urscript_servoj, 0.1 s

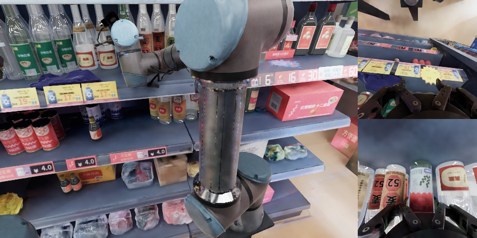R joints 109 -85 110 -189 -114 7, 612 -69 750, 96 -11 -24, 11 99 0, 72. L joints 72 -127 111 -101 -81 -15, 367 361 724, 50 0 -87, 0 100 0, 88. Camera -311 30 929, 79 -29 -54, -34 -94 0
servoj([1.8960, -1.4876, 1.9175, -3.2964, -1.9937, 0.1262]) # right
rq_move(46) # right
servoj([1.2537, -2.2201, 1.9349, -1.7703, -1.4174, -0.2681]) # left
rq_move(0) # left

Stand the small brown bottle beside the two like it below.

servoj([1.9329, -1.5184, 1.9702, -3.4135, -2.0382, 0.0938]) # right
rq_move(22) # right
